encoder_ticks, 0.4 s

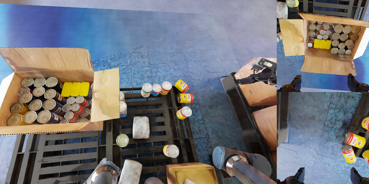R joints 68 -114 110 -106 -82 -30, 438 -443 534, 37 0 -93, -16 98 -7, 88. L joints -46 -79 -43 -127 70 42, 379 506 884, 49 -2 -87, 1 100 -2, 88. Camera 208 215 1102, 38 -13 -92, -17 -98 7
2822,751,3301,842,1115,1705,88,1530,1146,1559,601,2843,2523,88

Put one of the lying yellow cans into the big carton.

3041,1020,3198,786,1039,1766,88,1530,1146,1559,601,2843,2523,88
